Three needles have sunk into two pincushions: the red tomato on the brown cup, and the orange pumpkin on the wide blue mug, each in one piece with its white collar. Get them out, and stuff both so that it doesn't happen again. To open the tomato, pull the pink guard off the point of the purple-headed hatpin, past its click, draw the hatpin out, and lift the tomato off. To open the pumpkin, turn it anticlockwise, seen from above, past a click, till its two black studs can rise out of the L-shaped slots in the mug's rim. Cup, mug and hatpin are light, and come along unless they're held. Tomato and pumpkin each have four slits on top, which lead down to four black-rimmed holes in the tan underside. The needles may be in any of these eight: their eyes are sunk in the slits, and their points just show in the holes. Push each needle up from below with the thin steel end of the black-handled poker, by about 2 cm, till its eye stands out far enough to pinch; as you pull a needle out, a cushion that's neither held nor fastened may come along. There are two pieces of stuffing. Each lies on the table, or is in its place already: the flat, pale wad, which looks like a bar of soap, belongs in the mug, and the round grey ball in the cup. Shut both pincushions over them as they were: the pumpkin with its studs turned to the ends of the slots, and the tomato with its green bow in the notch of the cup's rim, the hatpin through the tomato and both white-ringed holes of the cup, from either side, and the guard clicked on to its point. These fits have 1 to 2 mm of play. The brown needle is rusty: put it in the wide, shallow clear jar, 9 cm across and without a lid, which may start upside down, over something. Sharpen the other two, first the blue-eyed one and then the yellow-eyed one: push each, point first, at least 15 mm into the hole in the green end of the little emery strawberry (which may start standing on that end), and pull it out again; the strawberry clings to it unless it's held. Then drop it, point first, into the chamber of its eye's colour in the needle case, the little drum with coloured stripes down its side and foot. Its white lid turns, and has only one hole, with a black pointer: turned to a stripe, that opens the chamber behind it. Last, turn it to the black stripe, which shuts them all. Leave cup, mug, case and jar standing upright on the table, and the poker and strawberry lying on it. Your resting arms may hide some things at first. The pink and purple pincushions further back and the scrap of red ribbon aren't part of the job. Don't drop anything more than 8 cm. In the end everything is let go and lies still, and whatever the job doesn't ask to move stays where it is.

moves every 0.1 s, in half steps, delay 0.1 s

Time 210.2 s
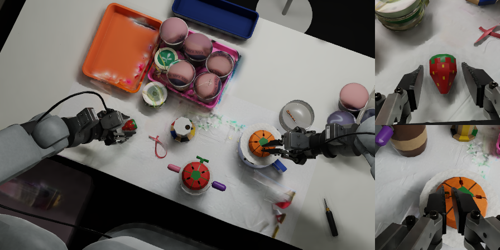C578 R550804297429571504506500600009e615694226 L461828317552582524542500409037e381698254

L501500497500500500471
L501500497500500500471
L501500497500500500471
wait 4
R500490500 L507476496501502496490
R500478500 L515452493502502493490
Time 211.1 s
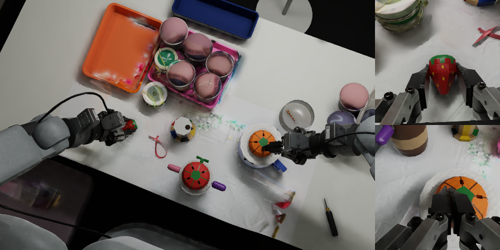C578 R549804296429571503505500600005e615694227 L461828317552582524542500409030e380698254

R501468502 L528446491503502491490
R499468504 L542450486504504486490
R497468505 L545454483506504485490
R497466505 L539456485506504485490
R496464508499504504496 L543458484504504486490
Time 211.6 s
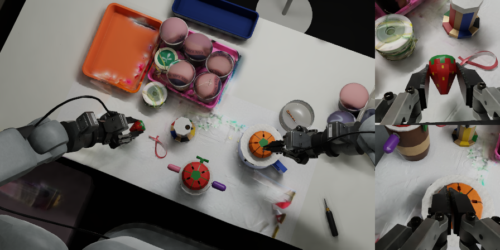C578 R550799296430571503505501600005e617691225 L468817314560576525539500408030e377693253

R494462508496508508496 L541460484504504486490
R492456507490514514496 L546460485506504485490
R488452508486520521496 L543462484506502485490
R488454508485524524496 L545460483506504485490
R487458504482524523496 L545462483504504486490
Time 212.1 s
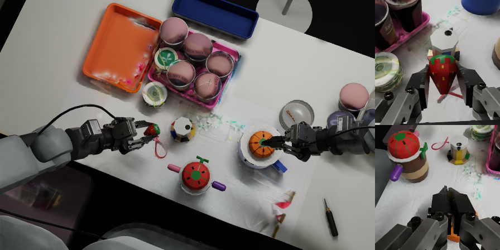C578 R547788297422562506516510598005e619690222 L480806309571566526536499407030e375691251

R485456505484524522496 L546462485506504485490
R481454506485522524496e501516466 L546462485506504485490
R480456504483522525496e501518466 L547462482504504486490
R477456508485524524496 L547462484504504486490e504514482
R477456506485524524496 L547462484506502485490e506516479
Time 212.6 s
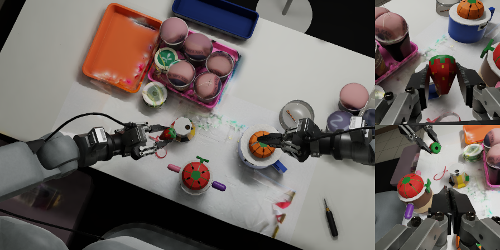C578 R542777299412546515532531590005e620692214 L491796305579555526532498405030e375692250

R476456504483522525496 L547462484506502485490
R476458504483522525496 L547462482506504485490
R475458506485522524496 L547460482506504485490
R475464502485520520496 L551460481506504485490
R477470501489516516496 L556458479505504484490
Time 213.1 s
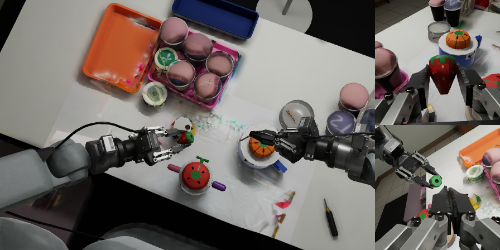C578 R536767300409530528540551576005e621694207 L503787301586543526530499404030e377696247

R481474500491514516496 L553460480505504484490
R487482500495508510496 L534472489503502491490
R489490499496506508496 L528478495502502493490
R491490503494508508496 L528476497504502492490
R489492499494508508496 L530476494503504491490
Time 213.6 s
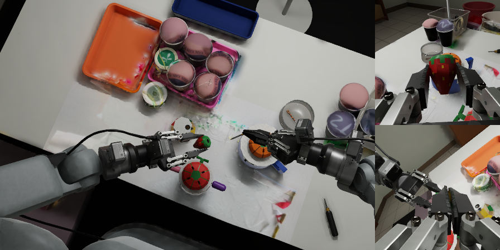C578 R532763300409523535541559569005e621695203 L512780297590535525527499404030e379699245

R492492501496506506496 L524480496502502493490
R494492502497504505496 L518486498503502495490
R497492503497504505496e496508489 L516488497
R497494503499504504496e496508489 L514490497503502495490e507512489
R494494502499504503496 L515488499e507512489
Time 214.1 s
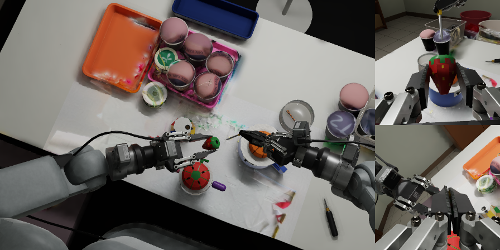C578 R530762300410520538541565564005e620696200 L517775296593529524525500403030e381702245

R495494504499504503496 L511492501501500497490
R495492504497504505496 L511490501501500497490
R499494503 L508492499
R499496503 L504496501
R501496504
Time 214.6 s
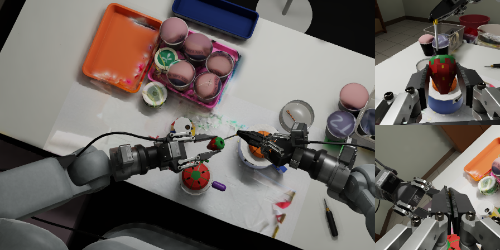C578 R529762300410518540541567562005e620697199 L520773295593527524525500403030e382703244

R501496504
R503496503
R503496503
R501496504
R501496504
R503496503
R503496503
R501496504
R501496504
R503496503
R501498497
R500502494
R499502492
R499500496
hold
